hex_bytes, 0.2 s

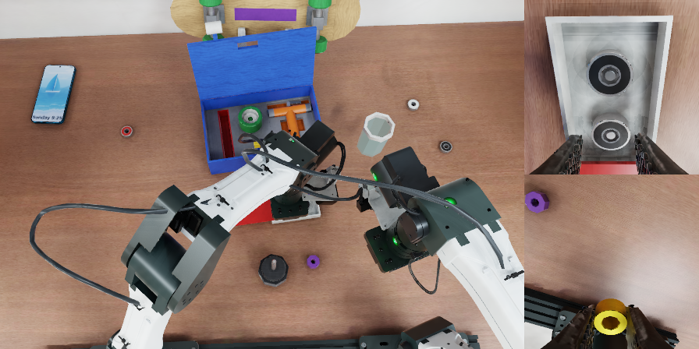R 202 726 148, -1 100 2, 93 0 38, 18. L 39 856 273, 1 100 2, 13 1 -99, 34. Camera 891, -1 93 37, 100 1 0

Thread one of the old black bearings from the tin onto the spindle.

800800800800800800FFF8057FB81B804810808A3D
